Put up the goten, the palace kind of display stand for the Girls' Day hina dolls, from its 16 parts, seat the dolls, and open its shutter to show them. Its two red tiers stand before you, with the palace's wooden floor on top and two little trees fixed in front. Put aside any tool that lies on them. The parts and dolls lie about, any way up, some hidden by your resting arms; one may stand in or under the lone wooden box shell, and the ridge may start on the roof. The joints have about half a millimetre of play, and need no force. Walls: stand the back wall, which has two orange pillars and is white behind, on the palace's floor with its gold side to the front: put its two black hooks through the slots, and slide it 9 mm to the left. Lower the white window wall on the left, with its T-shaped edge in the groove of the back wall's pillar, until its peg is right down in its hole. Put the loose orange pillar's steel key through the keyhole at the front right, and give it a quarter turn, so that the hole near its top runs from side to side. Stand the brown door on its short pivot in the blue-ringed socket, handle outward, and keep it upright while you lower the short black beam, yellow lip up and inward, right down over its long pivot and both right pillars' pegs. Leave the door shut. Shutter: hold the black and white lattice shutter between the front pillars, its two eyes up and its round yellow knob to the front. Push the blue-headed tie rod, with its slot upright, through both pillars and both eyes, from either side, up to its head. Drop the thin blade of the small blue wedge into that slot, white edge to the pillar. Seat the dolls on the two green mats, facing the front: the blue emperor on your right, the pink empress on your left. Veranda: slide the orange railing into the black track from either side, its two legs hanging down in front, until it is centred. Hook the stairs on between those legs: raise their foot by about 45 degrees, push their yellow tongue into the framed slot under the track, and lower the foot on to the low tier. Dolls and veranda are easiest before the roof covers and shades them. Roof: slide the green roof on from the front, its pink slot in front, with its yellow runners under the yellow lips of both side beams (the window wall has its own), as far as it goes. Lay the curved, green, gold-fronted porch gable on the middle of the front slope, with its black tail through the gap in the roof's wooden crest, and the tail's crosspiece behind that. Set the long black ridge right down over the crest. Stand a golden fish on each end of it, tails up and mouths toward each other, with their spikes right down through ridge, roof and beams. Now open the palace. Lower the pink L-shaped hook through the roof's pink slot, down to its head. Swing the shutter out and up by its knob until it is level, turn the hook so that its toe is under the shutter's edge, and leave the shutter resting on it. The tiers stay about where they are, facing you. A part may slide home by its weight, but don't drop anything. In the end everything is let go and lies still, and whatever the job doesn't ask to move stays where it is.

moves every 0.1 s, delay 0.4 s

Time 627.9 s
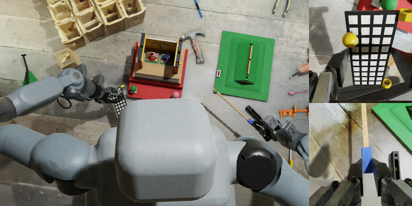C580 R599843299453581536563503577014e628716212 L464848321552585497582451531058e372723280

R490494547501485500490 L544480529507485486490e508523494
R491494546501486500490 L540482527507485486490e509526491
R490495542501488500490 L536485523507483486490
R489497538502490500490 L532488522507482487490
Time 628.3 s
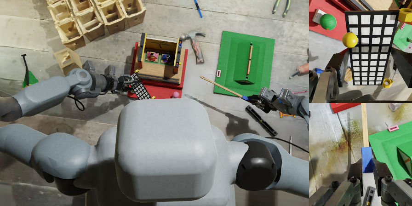C580 R593837322445580523540502592014e635722233 L483839336567572517562433541058e375729280

R482502528501493500490 L525496514508480489490
R475506521500495500490 L520501511510477489490
R476506513500496501490 L509512498509477492490
R482504509 L501520490509478495490e527543465
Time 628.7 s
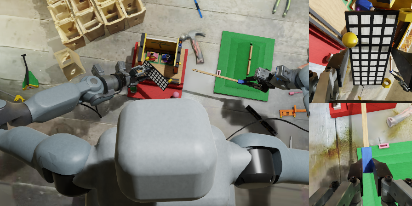C580 R589835338442580513523501597014e633733248 L497833347572556541537419545058e379739277

R493503504 L491524484508481498490e525537462
R497502500 L486526480506483499490
R500502499 L486524493505487501490
R500502498 L491523505504490501490
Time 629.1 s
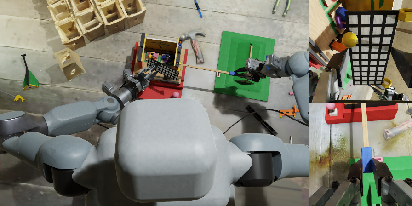C580 R580837345440580511518500598014e629741254 L502836348557537573511408538058e388754268

R500502498 L492516515504492501490
R500501498 L494514513503494501490e518514490
R500501498 L496507508502497501490e511508492
R500501498 L498503503
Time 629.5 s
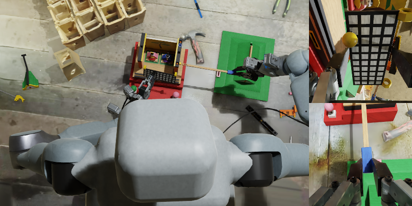C580 R580837345440580511518500598014e628741255 L498843346545532583505406534058e396763259

R500501498
R500501498
R500501498
hold
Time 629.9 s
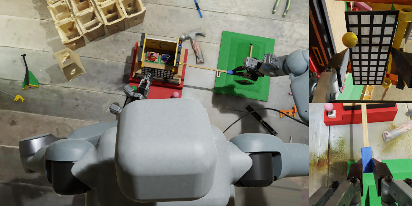C580 R580837345440580511518500598014e628741255 L496847349540531586505405532058e401767257

hold
hold
hold
L499499500
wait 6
L500499501
L500499502
L501499503
L501500504
L501500505
L501500504
L501500506e503503495
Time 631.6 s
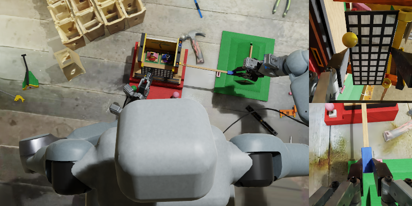C580 R580837345440580510518500598014e628741255 L496847350540530586504405531058e401767257

L502500507e504503495
L501501508
L501502505
L501501504
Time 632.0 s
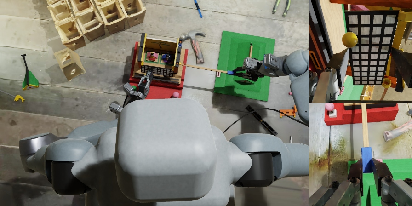C580 R580837345440580510518500598014e628741255 L496846352540530586505405531058e401768257

L501501504
L502501504
L502500504
L501501502e503502496
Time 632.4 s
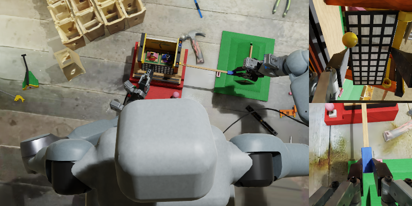C580 R580837345440580510518500598014e628741255 L496846353540530587505405531058e402768257

Le502502495
hold
hold
hold
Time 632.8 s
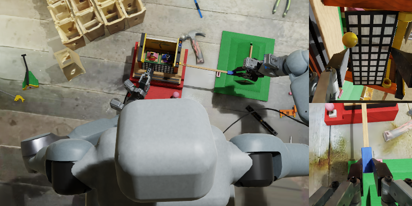C580 R580837345440580510518500598014e628741255 L497846355540530587505405531058e402768257

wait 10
R498501500499499497490
R496501499498498495490
R495498501499498497490
R498498502
hold
